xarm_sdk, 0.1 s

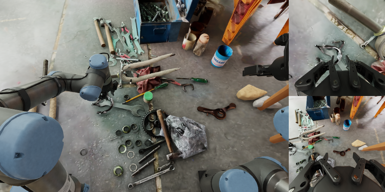R 370 -447 389, 48 0 -88, -1 -100 -1, 87. L 474 156 20, 0 0 -100, 67 -74 0, 42. Camera 12 -6 880, 47 -4 -88, -2 -100 4
right.set_servo_cartesian([369.8, -447.5, 388.7, -179.1, -28.4, -1.3])
right.set_gripper_position(846)
left.set_servo_cartesian([474.2, 156.3, 20.1, -179.8, 0.0, 42.4])
left.set_gripper_position(410)

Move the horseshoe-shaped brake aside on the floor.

left.set_servo_cartesian([474.2, 156.0, 12.1, -179.8, 0.3, 42.0])
